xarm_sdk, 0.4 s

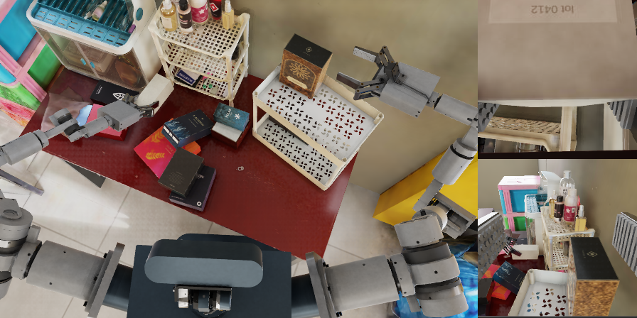R 485 -284 555, 51 85 -13, 86 -51 3, 74. L 599 299 109, 68 -46 -57, 50 86 -9, 55. Camera -40 -48 1334, 33 1 -94, 4 -100 0
right.set_servo_cartesian([484.7, -284.4, 554.8, 168.9, -82.2, 70.5])
right.set_gripper_position(782)
left.set_servo_cartesian([599.3, 299.4, 108.7, -170.8, 54.9, 157.3])
left.set_gripper_position(579)

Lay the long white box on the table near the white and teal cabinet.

right.set_servo_cartesian([486.4, -284.5, 551.0, 170.2, -81.9, 69.3])
right.set_gripper_position(802)
left.set_servo_cartesian([604.6, 313.0, 70.6, -180.6, 53.1, 149.6])
left.set_gripper_position(142)
